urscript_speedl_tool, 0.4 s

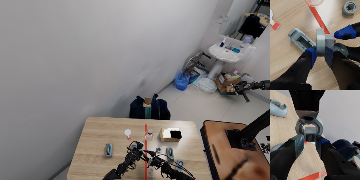R 62 1107 354, -81 0 58, 46 -60 65, 17. L 30 1089 357, 32 80 52, 83 2 -55, 12. Camera 1278, 0 73 69, 100 1 0

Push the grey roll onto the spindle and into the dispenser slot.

speedl(in_tool([0.001, 0.001, -0.019, 0.01, 0.01, 0.01]), a=5) # right
rq_move(247) # right
speedl(in_tool([0.000, -0.002, -0.001, 0.00, 0.00, 0.00]), a=5) # left
rq_move(255) # left
